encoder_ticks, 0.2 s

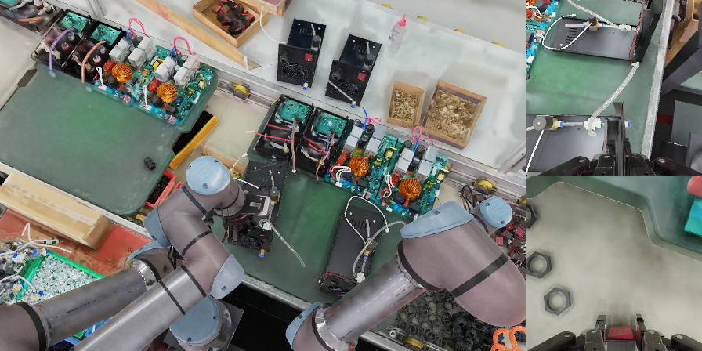R joints 59 -53 114 -147 -86 40, 531 -349 22, -2 8 -100, 95 33 1, 31. L joints 64 -135 138 -103 -101 -128, 248 172 332, 7 -24 -97, -98 -21 -1, 9. Camera -61 -2 1487, 36 16 -92, 41 -91 0
2714,1441,3344,376,1066,2506,31,2781,517,3618,873,894,589,9

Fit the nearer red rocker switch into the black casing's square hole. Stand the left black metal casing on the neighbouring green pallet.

2712,1437,3344,384,1069,2504,0,2781,517,3618,873,894,589,0
